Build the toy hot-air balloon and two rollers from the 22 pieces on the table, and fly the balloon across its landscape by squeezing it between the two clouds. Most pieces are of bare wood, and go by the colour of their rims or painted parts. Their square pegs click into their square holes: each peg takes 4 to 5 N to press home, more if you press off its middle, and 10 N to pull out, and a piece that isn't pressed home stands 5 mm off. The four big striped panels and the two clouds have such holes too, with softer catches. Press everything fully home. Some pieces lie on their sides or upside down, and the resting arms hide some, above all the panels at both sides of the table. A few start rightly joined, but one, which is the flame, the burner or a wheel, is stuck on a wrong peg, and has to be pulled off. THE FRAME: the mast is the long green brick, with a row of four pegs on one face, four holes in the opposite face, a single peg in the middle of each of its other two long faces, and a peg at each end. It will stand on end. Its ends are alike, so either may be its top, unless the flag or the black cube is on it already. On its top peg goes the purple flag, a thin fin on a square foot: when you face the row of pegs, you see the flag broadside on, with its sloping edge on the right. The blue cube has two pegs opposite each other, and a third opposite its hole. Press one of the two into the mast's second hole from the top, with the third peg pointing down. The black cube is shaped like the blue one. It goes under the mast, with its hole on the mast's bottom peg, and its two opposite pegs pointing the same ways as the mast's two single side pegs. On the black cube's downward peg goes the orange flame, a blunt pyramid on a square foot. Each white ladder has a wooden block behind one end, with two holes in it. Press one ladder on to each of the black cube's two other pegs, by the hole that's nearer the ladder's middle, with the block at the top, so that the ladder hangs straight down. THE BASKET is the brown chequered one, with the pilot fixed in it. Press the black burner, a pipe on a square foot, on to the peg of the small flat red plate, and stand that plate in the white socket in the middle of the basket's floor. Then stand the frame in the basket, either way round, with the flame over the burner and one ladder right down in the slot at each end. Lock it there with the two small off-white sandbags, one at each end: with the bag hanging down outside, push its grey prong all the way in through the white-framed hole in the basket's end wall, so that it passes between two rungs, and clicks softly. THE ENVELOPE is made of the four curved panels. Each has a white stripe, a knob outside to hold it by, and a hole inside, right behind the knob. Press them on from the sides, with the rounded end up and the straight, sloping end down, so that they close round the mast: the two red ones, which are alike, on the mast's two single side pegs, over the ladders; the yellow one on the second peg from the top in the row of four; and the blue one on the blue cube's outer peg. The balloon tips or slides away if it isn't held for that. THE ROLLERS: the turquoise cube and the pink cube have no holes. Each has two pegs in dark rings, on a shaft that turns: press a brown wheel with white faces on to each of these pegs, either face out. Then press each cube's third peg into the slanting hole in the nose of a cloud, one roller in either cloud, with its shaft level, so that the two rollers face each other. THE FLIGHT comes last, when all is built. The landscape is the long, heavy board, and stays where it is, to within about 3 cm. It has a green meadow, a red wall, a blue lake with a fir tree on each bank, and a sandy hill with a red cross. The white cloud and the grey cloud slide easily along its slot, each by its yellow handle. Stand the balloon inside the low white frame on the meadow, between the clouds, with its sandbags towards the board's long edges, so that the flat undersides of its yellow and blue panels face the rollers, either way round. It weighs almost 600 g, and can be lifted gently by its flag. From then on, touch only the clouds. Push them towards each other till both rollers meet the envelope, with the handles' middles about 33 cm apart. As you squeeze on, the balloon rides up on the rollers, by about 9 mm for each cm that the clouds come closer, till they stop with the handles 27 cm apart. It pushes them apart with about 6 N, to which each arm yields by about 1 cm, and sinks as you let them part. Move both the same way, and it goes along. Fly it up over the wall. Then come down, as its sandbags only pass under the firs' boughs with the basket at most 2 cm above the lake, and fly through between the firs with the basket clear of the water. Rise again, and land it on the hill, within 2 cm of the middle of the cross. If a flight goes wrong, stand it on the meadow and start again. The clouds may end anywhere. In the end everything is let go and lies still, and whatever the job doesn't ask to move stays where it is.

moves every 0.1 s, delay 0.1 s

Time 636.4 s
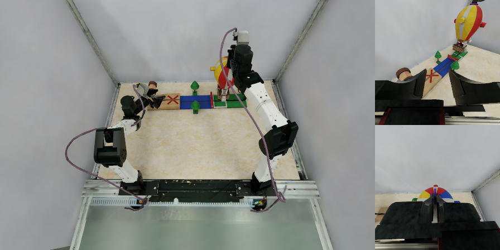C561 R552646430503518598600498497005 L461684406572490569569497428061

R493509508500496499496
R494506507500496499496
R494506507501496499496
R495506507501496499496
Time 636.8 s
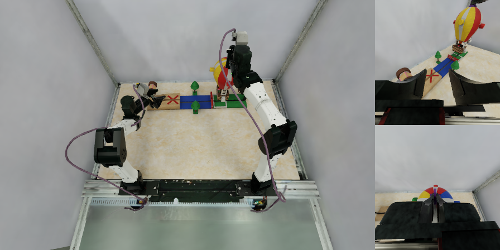C561 R551647430502518598600498498005 L461684406572490569569497428061

R495506507501497499496
R495506507501497499496
R495506507501497499496
R495506507501497499496
R495506506501497499496
R494506507501497499496
R494506506501497499496
R494506506500496499496
R494506507501497499496
R494506506501497499496
R495506507501497499496
R494506506501497499496
R494506507501497500496
R494506507501497500496
R494506506501497500496
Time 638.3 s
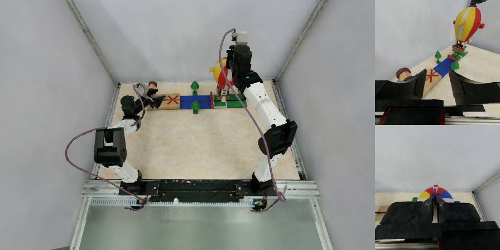C561 R551647430502518598600498499005 L461684406572490569569497428061

R494506506501497500496
R494506507500497500496
R494506507501497500496
R494506506501497500496
R494506506501497500496
R494506507501497500496
R494506507501497500496
R494506507501497500496
R494506507500497499496
R494506506501497500496
R495505506501497500496
R495504506
R496504505
R496504505
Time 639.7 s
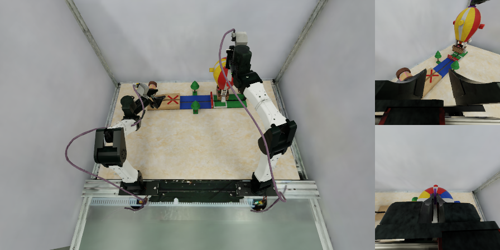C561 R551647431501518598600498499005 L461684406572490569569497428061

R496504505
R497504505
R497504505
R497505505
R497506505
R498507504
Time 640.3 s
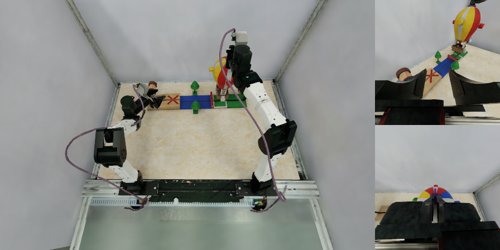C561 R551646431500517599600498500005 L461684406572490569569497428061

R498507504
R498507504
R497512504
R497517504
R497523503
R497528502
R497528501499499498496
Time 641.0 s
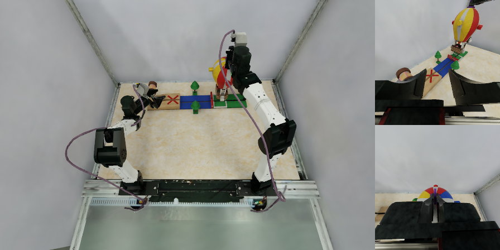C561 R550650432500517598600498500005 L461684406572490569569497428061

R498523499
R498511499
R498506498504499500496
R498503497504499500496
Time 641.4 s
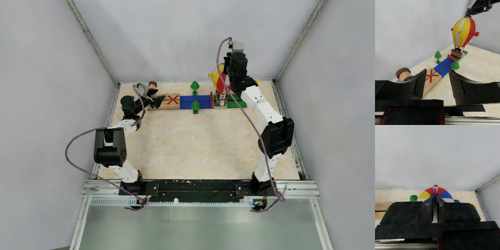C561 R550658432500520598600497500005 L461684406572490569569497428061

R498504497504499501496
R499504496503500500496
R499503495
R499502495503500500496
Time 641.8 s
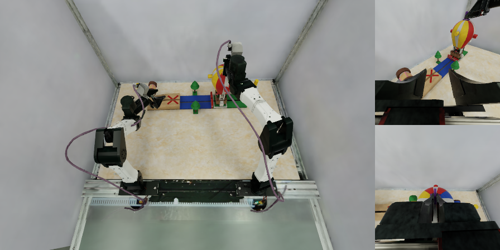C561 R550661433500519598600497500005 L461684406572490569569497428061

R501501495503500500496
R501499494
R501497494
R501494494
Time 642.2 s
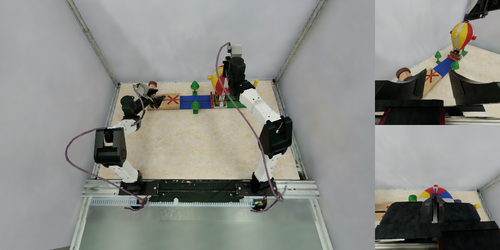C561 R550663433500519598600497500005 L461684406572490569569497428061

R502493494
R501494494
R501494494
R500495493
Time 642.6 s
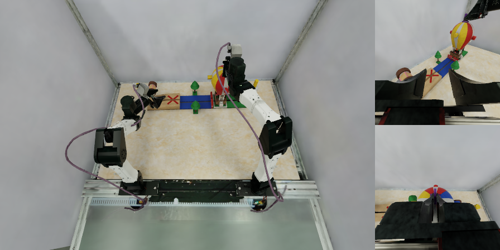C561 R550663433500518598600497500005 L461684406572490569569497428061

R501495493
R501495493
R502495494
R502495494
R501493494
R501491494
R501491494
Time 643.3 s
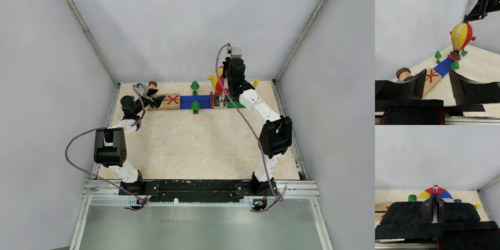C561 R550664433500518598600497500005 L461684406572490569569497428061

R502490494
R502490494
R502490494
R502490494
R501491494
R501491494
R501491496
R501492497
R501494498
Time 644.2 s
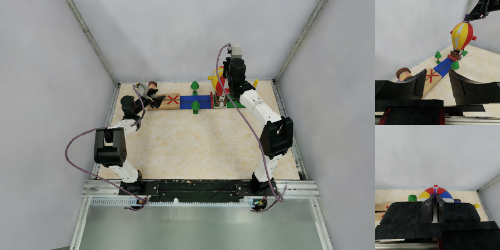C561 R550663432500517598600497500005 L461684406572490569569497428061

R501495498
R501495498
R500498499
R500501500500500500496
hold
R500504500
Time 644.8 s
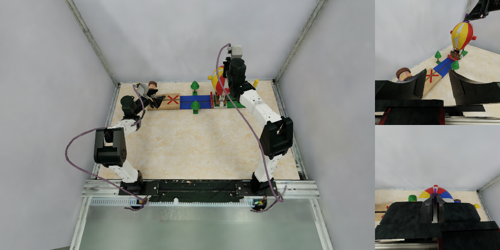C561 R550663432500517599600497500005 L461684406572490569569497428061

R499507501499500500496
R499507501
R499509502498500499496
R499511503
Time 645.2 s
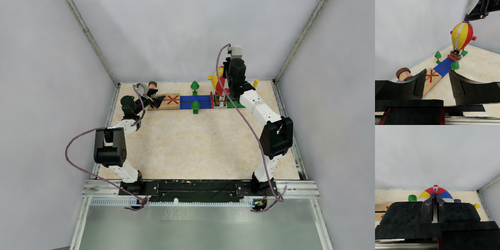C561 R550664432500517599600497500005 L461684406572490569569497428061

R499511503
R499511503
R498511503
R498511503
R499511503
R499511503
R499511503
R499511503
R499511503
R499511503
R499510503
R499509503
R499509503
R499509503
R499509503
R499509503
R499509503
R499509502
R499507501
R500505500
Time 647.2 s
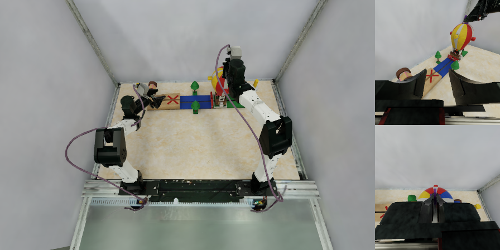C561 R550665433500517599600497500005 L461684406572490569569497428061

R500505500
R500505500
R500505500
R500505500
R500505500
R499504500
R500505500
R500504500
R500504500
R500504500
R500504500498500500540
R499504500498500500540
R499506499498500500540
R500514497494500498540
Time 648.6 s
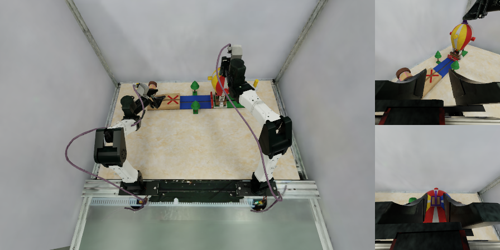C561 R550661434500511599600498500046 L461684406572490569569497428061

R501519496492500498540
R501522496490500497529
R500524495489500497508
R500524495489500497500
